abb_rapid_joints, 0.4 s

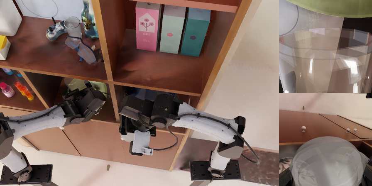R joints 75 95 111 -82 -2 -106, 87 -53 277, 7 39 -92, -4 92 38, 76. L joints -57 94 63 -23 -64 115, 324 172 185, 90 27 -35, -36 91 -22, 75. Camera -243 -73 1215, 45 -1 -89, -2 -100 0
T_ROB_R: MoveAbsJ [74.8,95.2,110.5,-82.4,-2.2,-106.0], vmax, fine, tool0;
T_ROB_R: g_MoveTo 75.9;
T_ROB_L: MoveAbsJ [-57.5,94.0,63.4,-23.4,-64.1,115.3], vmax, fine, tool0;
T_ROB_L: g_MoveTo 75.5;

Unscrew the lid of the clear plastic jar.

T_ROB_R: g_MoveTo 35.7;
T_ROB_L: MoveAbsJ [-58.3,94.3,63.7,-24.3,-64.2,118.6], vmax, fine, tool0;
T_ROB_L: g_MoveTo 34.9;
